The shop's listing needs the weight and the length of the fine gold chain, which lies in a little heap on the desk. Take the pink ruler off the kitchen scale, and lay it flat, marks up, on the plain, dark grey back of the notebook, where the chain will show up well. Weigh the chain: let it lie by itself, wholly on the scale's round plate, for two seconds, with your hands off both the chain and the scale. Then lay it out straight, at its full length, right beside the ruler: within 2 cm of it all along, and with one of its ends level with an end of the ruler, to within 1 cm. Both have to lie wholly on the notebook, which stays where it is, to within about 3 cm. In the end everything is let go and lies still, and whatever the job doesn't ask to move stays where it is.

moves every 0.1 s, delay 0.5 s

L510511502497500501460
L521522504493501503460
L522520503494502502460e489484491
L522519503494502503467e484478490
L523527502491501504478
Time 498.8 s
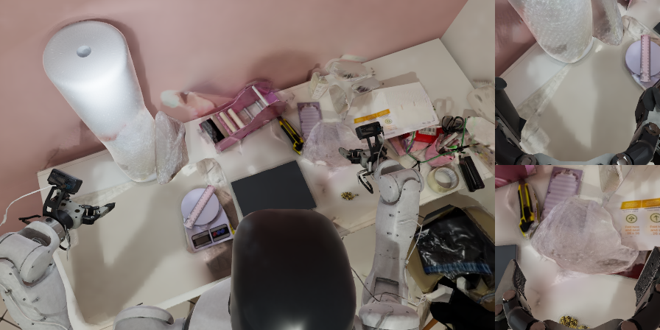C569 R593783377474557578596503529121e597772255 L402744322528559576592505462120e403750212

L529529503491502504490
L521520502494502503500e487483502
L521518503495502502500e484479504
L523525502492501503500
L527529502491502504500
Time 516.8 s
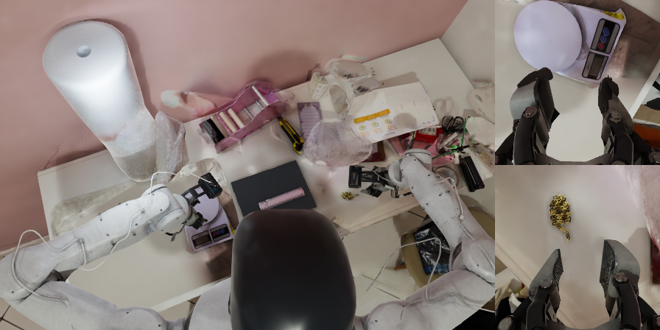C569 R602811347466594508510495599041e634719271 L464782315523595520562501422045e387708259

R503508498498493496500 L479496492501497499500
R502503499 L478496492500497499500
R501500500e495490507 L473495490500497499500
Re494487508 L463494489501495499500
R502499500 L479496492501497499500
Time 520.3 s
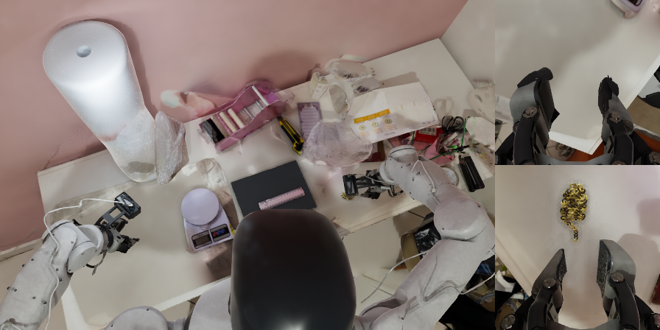C569 R604818345475597499493499600021e622703288 L420773299524593529576500435045e386689209

R498506498500502500500
R499505498
R500506498e494499505
R501507499e493500506
R502505499
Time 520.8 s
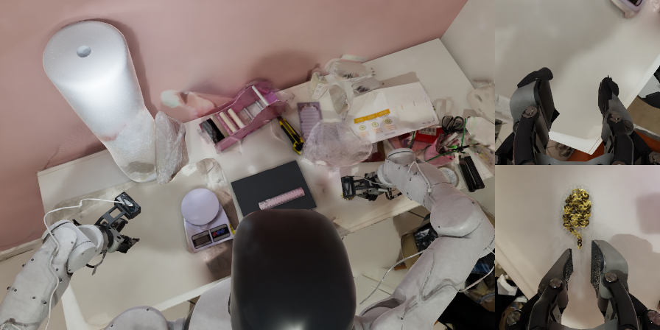C569 R603820345475597499495500600018e620703289 L420773299524593529576500435045e386689209

R501503499
R500503499
R500504499
R500504500
R500503500
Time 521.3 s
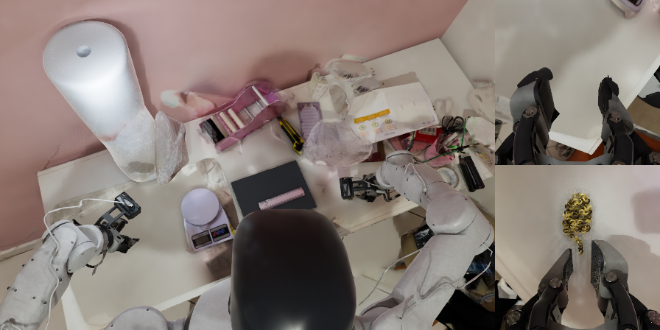C569 R602823344474597500496499600018e618703291 L420773299524593529576500435045e386689209

R500503500e494499505
R500503500e493499506
R502504500
R500500500
R500500500
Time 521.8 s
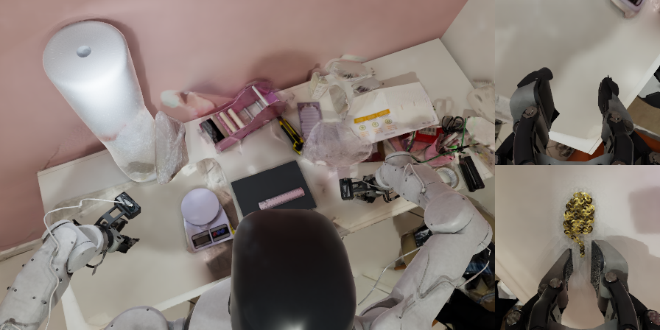C569 R602824344475597500496500600018e618704291 L420773299524593529576500435045e386689209

hold
hold
hold
hold
hold
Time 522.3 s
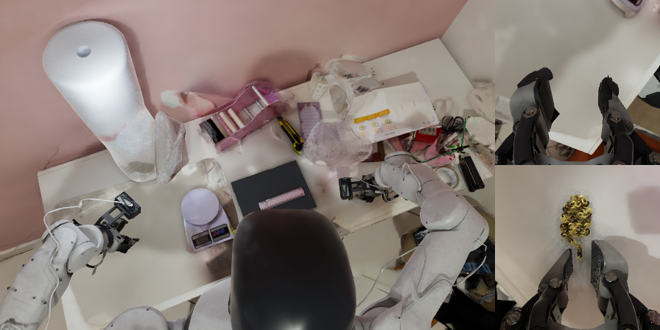C569 R602824344474597500496499600018e616703293 L420773299524593529576500435045e386689209

R500501500
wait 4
R500502500500500500495
R500502500500500500495
R500502499500500500495
R500502499500500500495
R500502499500500500495
R500502499500500500495
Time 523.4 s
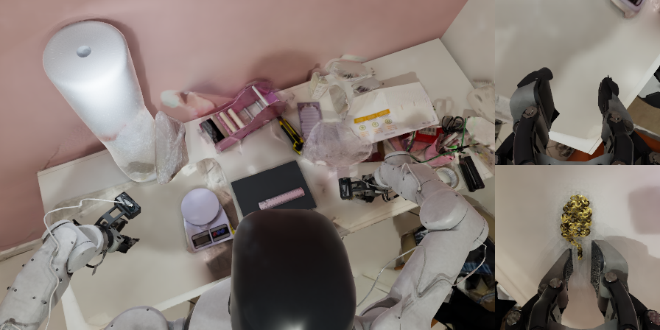C569 R602825345474597500497500600017e616703293 L420773299524593529576500435045e386689209

R500502499500500500495e495499503
R500502499500500500495e495499503
R500500500500500500504
R500500500
hold
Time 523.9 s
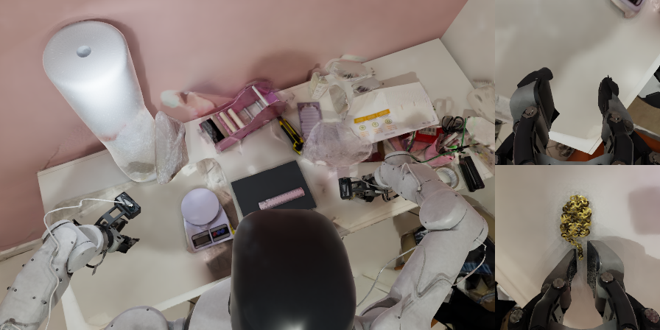C569 R602825345474597500497500600007e616704293 L420773299524593529576500435045e386689209

hold
hold
hold
hold
R500501500
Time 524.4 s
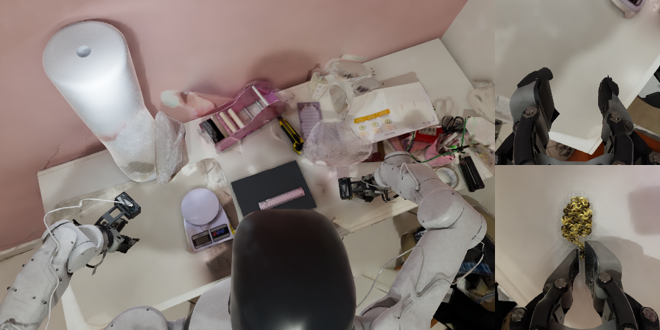C569 R601825345474597500497500600006e615703294 L420773299524593529576500435045e386689209

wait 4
R500501500500500499495
R500501500500500499495
hold
hold
hold
R500501499500500500508
hold
hold
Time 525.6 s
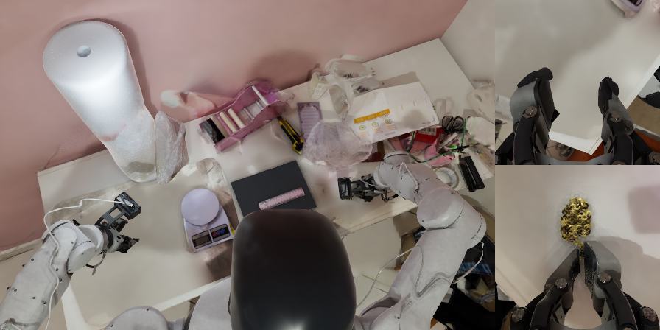C569 R601825345475597500497499600004e615702294 L420773299524593529576500435045e386689209

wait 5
R500491499
R499481499
R499470501
R498466501
R496465502
R495465502
R494465502
R494465501
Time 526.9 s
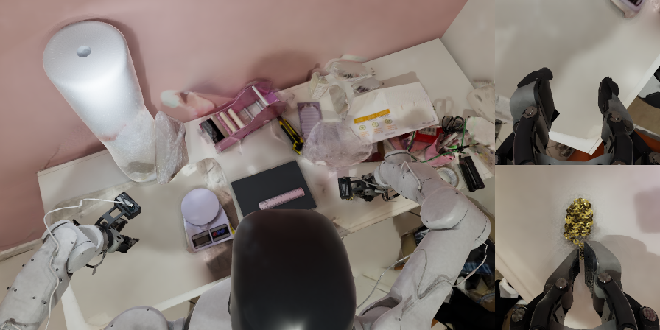C569 R601819344475597499496500600004e616698292 L420773299524593529576500435045e386689209

R494467501
R495469501
R497481502e495485497
R500493502e495492501
hold
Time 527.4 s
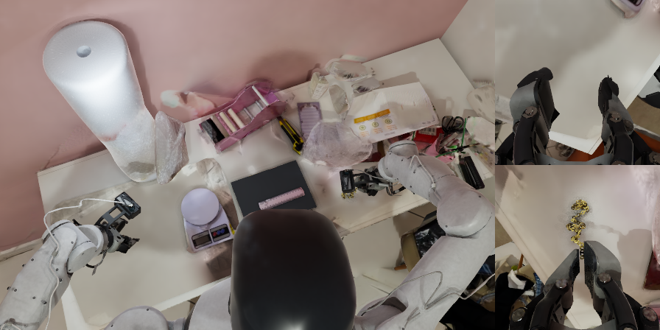C569 R598802344475597499497500600004e617687288 L420773299524593529576500435045e386689209

hold
hold
hold
hold
hold
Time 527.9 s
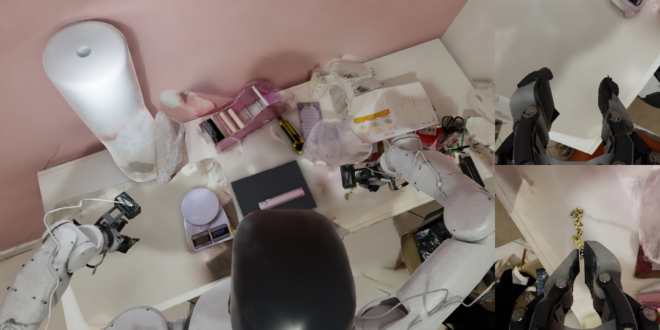C569 R596795344475597499497500600004e617680286 L420773299524593529576500435045e386689209

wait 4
R497488500
R494477500
R490469500500501501500
R488468499
R484469500501501501500e487475494
R480471500501502501500e483474495
R476476498
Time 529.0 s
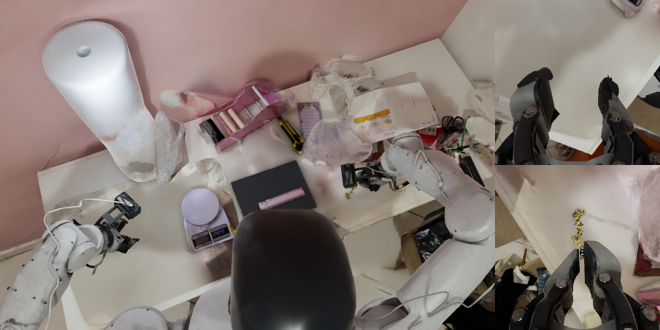C569 R595790344474597500497500600004e616677285 L420773299524593529576500435045e386689209

R473481498500501501500
R468487498
R466491498500501501500
R464496497
R465499497500501500500
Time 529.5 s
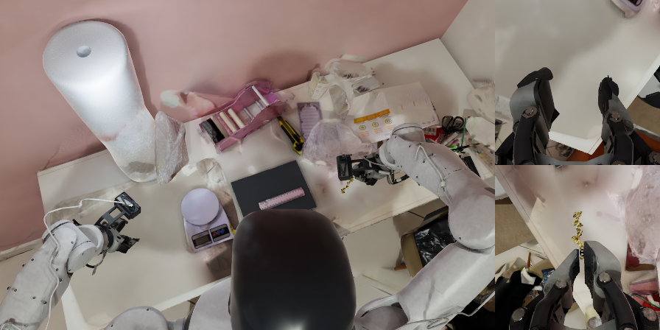C569 R586776344472596501501499600004e611667282 L420773299524593529576500435045e386689209

R464500497
R463500496499500501500
R463500497
R464501496500501501500
R464500496
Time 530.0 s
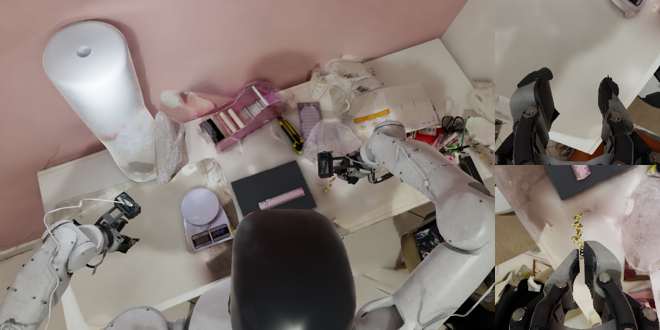C569 R570772343471596502504499600004e602661282 L420773299524593529576500435045e386689209

R464500496
R463500497500500501500e489502506
R464501497e491504506
R463500496499501502500
R463500496
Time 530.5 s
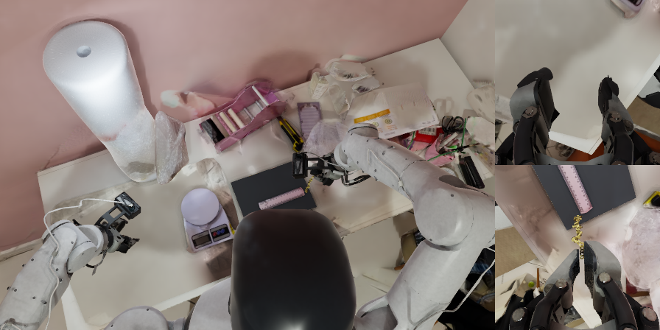C569 R552772342469595503506499600004e592659285 L420773299524593529576500435045e386689209

R463500497500501501500
R463501497
R464501497500501501500e488506507
R464500497e489507507
R462500496
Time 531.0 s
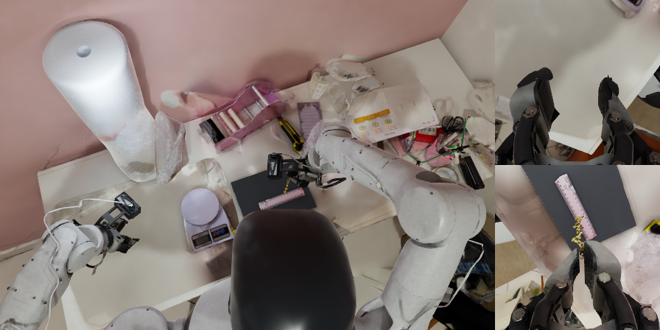C569 R535771340468595504508499600004e584659287 L420773299524593529576500435045e386689209

R462500497499500501500
R463500497499501501500
R464500497
R463500496500501501500e488510507
R463500497e489512508
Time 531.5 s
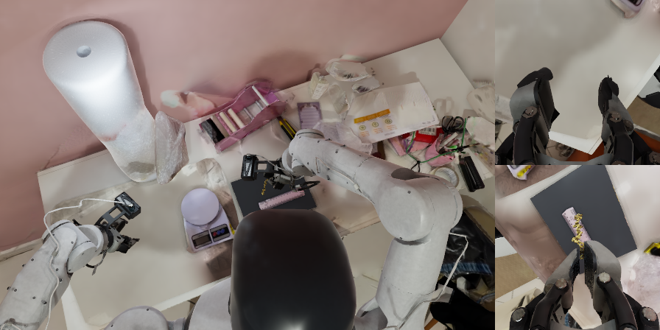C569 R517771339467594505511499599004e576661290 L420773299524593529576500435045e386689209

R462500496499501502500
R462500496
R463501497500501502500
R463502497e487516508
R465507498e488522511
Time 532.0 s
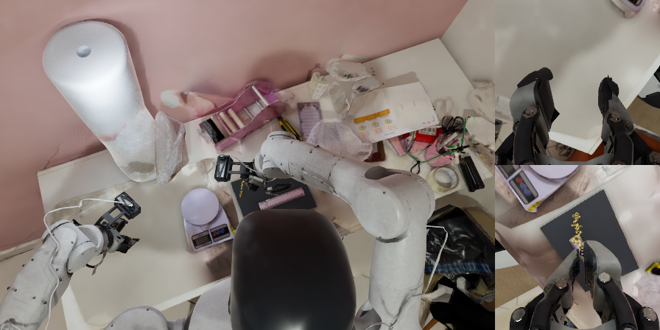C569 R500771338466594506514499599004e567664292 L420773299524593529576500435045e386689209

R463510498499500502500
R466516499
R469520500
R472524501e485536510
R474525503e487540511
